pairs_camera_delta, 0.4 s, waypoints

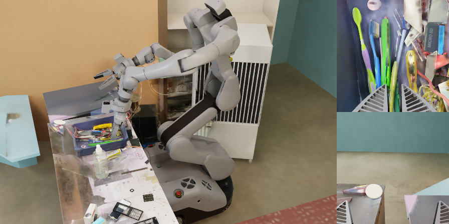R -411 -173 2154, -86 50 -8, -38 -53 76, 119. L -294 129 1949, -30 81 51, -11 -56 82, 17. Base. Camera 1254, 0 -83 -56

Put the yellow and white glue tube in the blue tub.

R: position x=+0 y=+0 z=+0 rotation rx=+0.0 ry=+0.2 rz=+0.2 | L: position x=+3 y=+1 z=-4 rotation rx=+0.0 ry=-0.2 rz=-0.1 grip=+2 | base forward=+0 left=+0 turn_left=+0.0
